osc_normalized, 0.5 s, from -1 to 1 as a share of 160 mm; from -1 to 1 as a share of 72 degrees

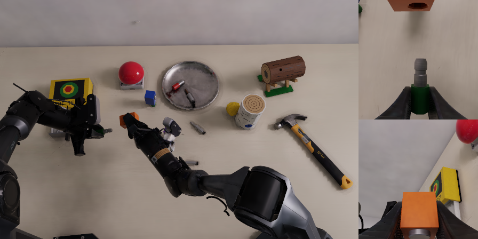R 341 133 156, 79 60 -8, 9 -26 -96, 28. L 323 233 115, 9 -46 -88, -99 -11 -4, 16. Camera 1 1 876, 43 0 -90, -2 -100 0

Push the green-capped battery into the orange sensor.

[0.000, 0.000, 0.000, 0.000, 0.000, 0.000, 0.66, 0.022, -0.034, 0.038, -0.013, -0.007, 0.011, 0.97]
